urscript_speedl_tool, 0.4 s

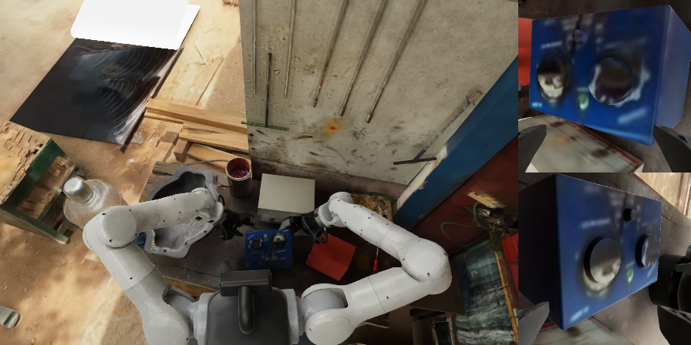R 102 1140 432, -65 76 -2, -76 -65 -1, 79. L -57 1142 432, 60 80 -8, -80 60 -9, 79. Camera 1329, -1 86 52, 100 1 0

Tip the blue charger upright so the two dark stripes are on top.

speedl(in_tool([-0.004, -0.006, 0.011, 0.00, 0.05, 0.02]), a=5) # right
rq_move(0) # right
speedl(in_tool([-0.001, 0.009, 0.009, 0.00, 0.00, 0.00]), a=5) # left
rq_move(0) # left
